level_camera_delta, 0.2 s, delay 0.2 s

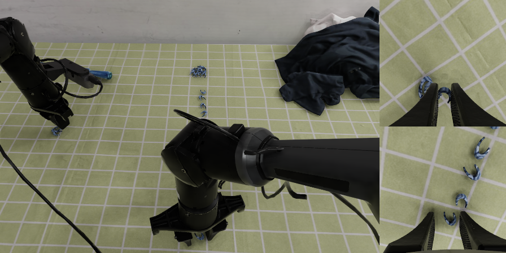R 9 515 230, 1 100 -1, 97 -1 26, 28. L -282 489 474, 9 99 10, 78 -1 -62, 11. Camera 525, -1 73 68, 100 1 0

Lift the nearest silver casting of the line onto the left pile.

R504505499500501499472 L500511499499499500513
